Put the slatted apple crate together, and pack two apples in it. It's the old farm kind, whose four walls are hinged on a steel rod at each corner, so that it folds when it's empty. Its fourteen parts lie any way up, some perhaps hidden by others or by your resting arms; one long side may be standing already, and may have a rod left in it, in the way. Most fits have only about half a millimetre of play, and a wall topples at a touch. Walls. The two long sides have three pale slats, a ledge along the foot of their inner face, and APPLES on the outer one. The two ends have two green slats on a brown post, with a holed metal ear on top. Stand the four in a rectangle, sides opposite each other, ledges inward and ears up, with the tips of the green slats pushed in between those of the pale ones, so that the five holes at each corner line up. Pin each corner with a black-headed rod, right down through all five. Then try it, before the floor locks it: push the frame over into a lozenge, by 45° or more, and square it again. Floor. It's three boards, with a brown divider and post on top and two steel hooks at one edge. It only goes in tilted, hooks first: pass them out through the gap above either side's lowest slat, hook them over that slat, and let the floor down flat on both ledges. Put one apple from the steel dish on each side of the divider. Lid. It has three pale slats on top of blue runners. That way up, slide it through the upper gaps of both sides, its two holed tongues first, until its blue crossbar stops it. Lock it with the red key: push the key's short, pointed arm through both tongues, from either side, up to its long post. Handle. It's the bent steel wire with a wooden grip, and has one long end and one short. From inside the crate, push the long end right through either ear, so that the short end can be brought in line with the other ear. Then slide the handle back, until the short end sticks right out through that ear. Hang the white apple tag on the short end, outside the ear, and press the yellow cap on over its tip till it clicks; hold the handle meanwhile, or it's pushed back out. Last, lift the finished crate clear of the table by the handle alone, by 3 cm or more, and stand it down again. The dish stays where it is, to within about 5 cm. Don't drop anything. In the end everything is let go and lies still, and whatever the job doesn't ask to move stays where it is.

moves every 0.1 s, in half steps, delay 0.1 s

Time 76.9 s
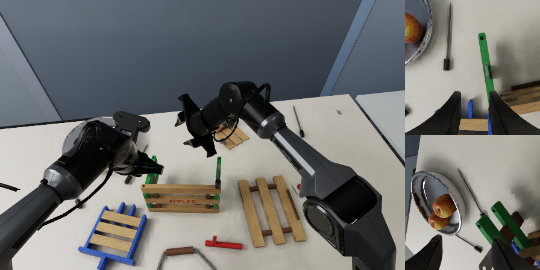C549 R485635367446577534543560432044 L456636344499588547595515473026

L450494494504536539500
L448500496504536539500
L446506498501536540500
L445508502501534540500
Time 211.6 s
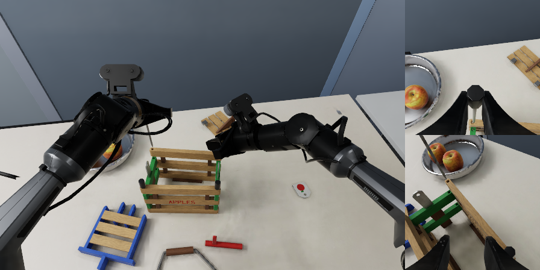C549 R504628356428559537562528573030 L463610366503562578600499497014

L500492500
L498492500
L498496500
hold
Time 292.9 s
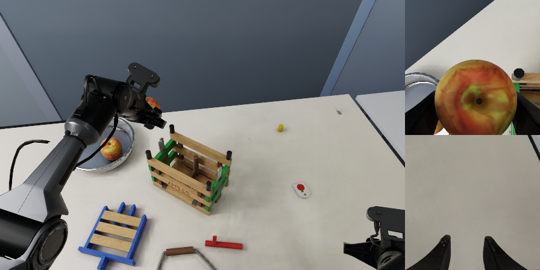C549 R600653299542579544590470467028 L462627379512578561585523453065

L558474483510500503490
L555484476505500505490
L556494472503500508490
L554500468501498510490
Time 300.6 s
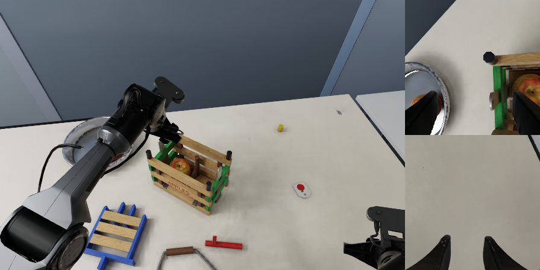C549 R600653299542579544590470467028 L466632374502583555578533447070

L448486532503516488509
L448492532503518488506
L436506535503516488500
L436520535501516488500
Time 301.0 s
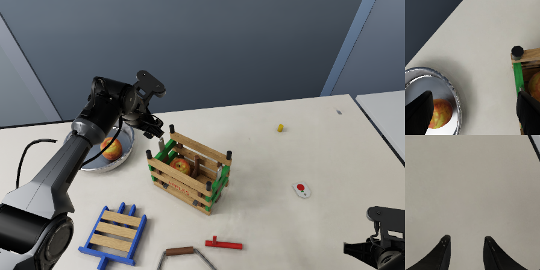C549 R600653299542579544590470467028 L458632378509583554576529442079

L436530533499516488500
L436544529497516488500
L439552525497514488500
L439556523498514486500
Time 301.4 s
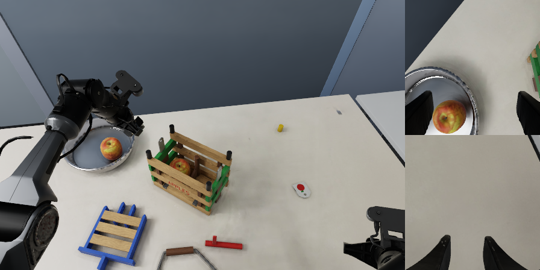C549 R600653299542579544590470467028 L447637382519583552573524436079

L458540517499510488500
L458542515501508488500
L454546513501506488500
L448556514500508486500
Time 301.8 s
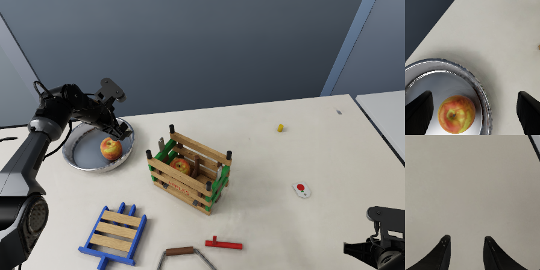C549 R600653299542579544590470467028 L438645384526583549571518431079

L460544512499506488500
L457548509500504486500
L455552505500504486500
L451558502500506484500
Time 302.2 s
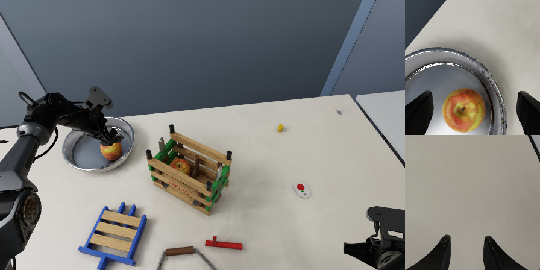C549 R600653299542579544590470467028 L430653386533582547569513429079

L466546502499502488500
L468542500501502488500
L472536499501502488500
L478536499501502488500
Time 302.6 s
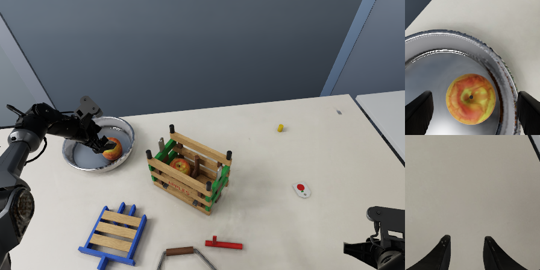C549 R600653299542579544590470467028 L423661385539580545569508428079

L482532500501500490500
L482528498499500492500
L484522498501500492500
L488518497501500492500
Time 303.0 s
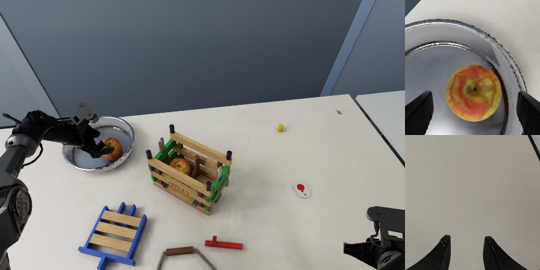C549 R600653299542579544590470467028 L420666385542579544568505427079

L490516497501500492500
L490516497501500494500
L491518495499500494500
L493518495499500494500
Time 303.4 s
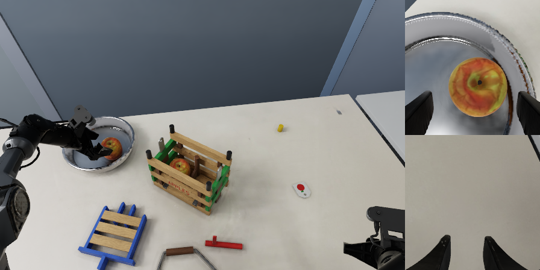C549 R600653299542579544590470467028 L418668385544578545568504427079

L496512496499500494500
L498506498
hold
hold
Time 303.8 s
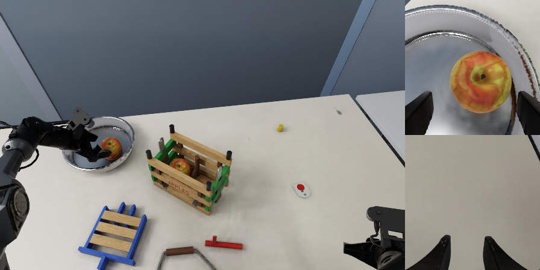C549 R600653299542579544590470467028 L417670385545578544568503427079

hold
hold
hold
hold
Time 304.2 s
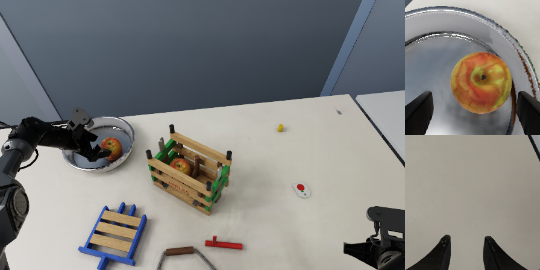C549 R600653299542579544590470467028 L417670385545577545568503427079

L502504496
L502504496
hold
hold
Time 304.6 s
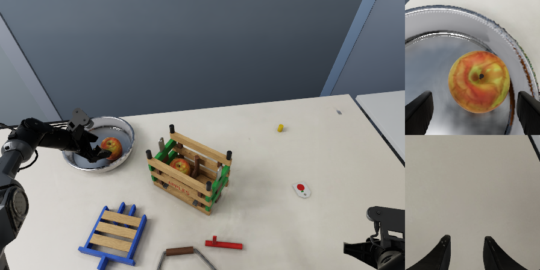C549 R600653299542579544590470467028 L417670385546577544568502427079

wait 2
L507510505
L515520510
L515522510
L517526510
L517522512
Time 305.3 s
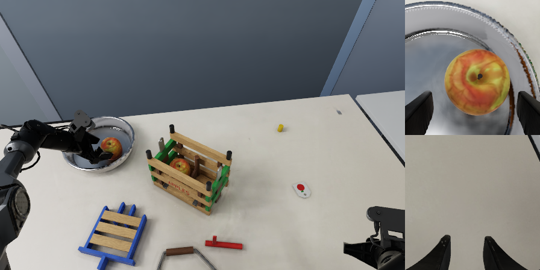C549 R600653299542579544590470467028 L418673385547577544568500427079

L515518514
L511514511
L511510513
L510510515
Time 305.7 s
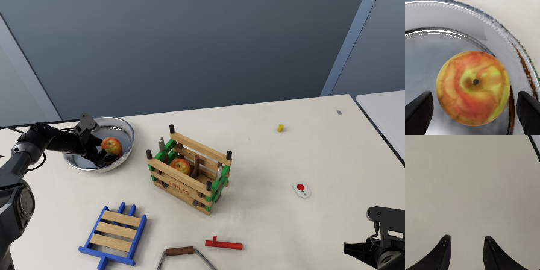C549 R600653299542579544590470467028 L420676385547577543568500427079

L510510517
L508508517
L506500515
L505496513
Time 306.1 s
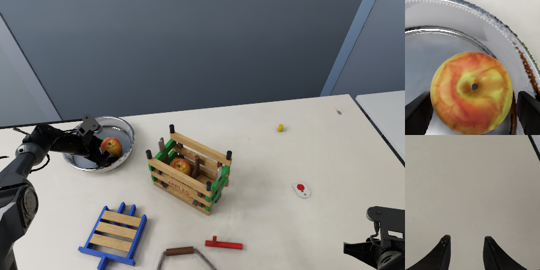C549 R600653299542579544590470467028 L422679386547577543568499427079

L503496512
L503496512
L503496510
L503496508
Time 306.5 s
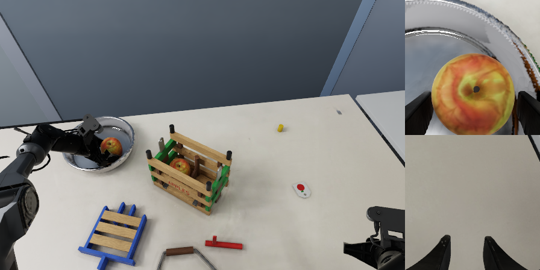C549 R600653299542579544590470467028 L422679387547577543568500427079

L501496506
L500496504
hold
hold
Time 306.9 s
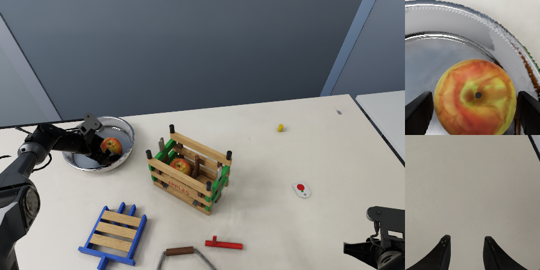C549 R600653299542579544590470467028 L422678387546577544568501427079

hold
L500500500500500500477
L500500500500500500477
L500500500500500500488
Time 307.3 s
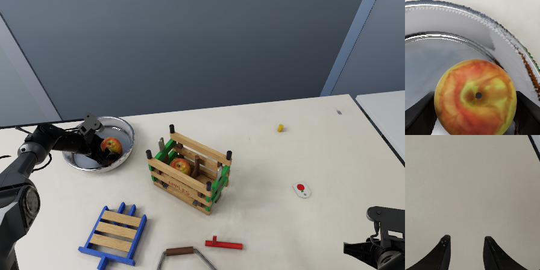C549 R600653299542579544590470467028 L422678387546577544568501427066

L500500500500500500491
L500500500500500500491
L500500500500500500491
L498476500
L498452498
L516420502504502496490
